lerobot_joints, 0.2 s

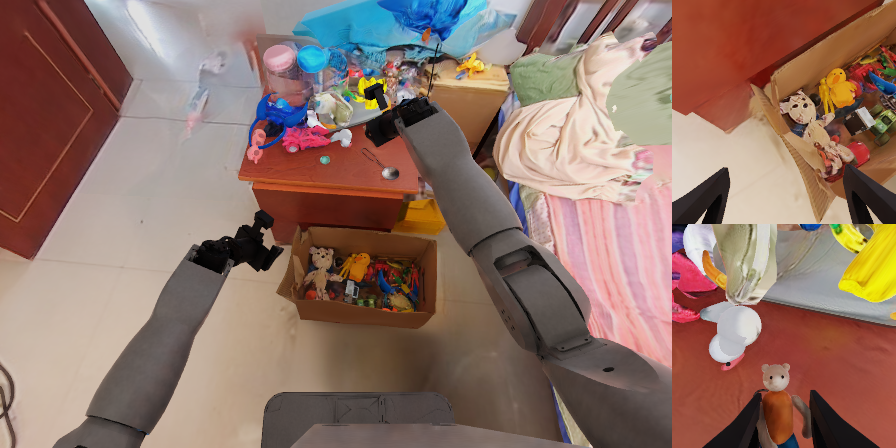R joints -36 -6 25 55 0 -44 24, 808 -41 570, 54 35 -76, 56 -83 1, 29. L joints -3 29 -16 -86 4 28 31, 540 236 429, 51 -43 -74, -64 -77 0, 71. Torso joints -520. Base. Camera 161 60 1244, 47 0 -88, 0 -100 0
{"right_j1.pos": -36.4, "right_j2.pos": -5.5, "right_j3.pos": 25.0, "right_j4.pos": 54.9, "right_j5.pos": 0.4, "right_j6.pos": -44.2, "right_j7.pos": 24.1, "right_grip.pos": 33, "left_j1.pos": -2.9, "left_j2.pos": 29.1, "left_j3.pos": -15.7, "left_j4.pos": -85.9, "left_j5.pos": 4.2, "left_j6.pos": 28.3, "left_j7.pos": 31.0, "left_grip.pos": 79, "t1.pos": -520.0, "forward.pos": 0.0, "left.pos": 0.0, "turn_left.pos": 0.0}

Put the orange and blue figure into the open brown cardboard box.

{"right_j1.pos": -35.6, "right_j2.pos": -5.8, "right_j3.pos": 24.9, "right_j4.pos": 56.8, "right_j5.pos": 0.4, "right_j6.pos": -44.8, "right_j7.pos": 24.1, "right_grip.pos": 0, "left_j1.pos": -2.9, "left_j2.pos": 29.1, "left_j3.pos": -15.7, "left_j4.pos": -85.9, "left_j5.pos": 4.2, "left_j6.pos": 28.3, "left_j7.pos": 31.0, "left_grip.pos": 79, "t1.pos": -520.0, "forward.pos": -0.1, "left.pos": 0.1, "turn_left.pos": 0.0}
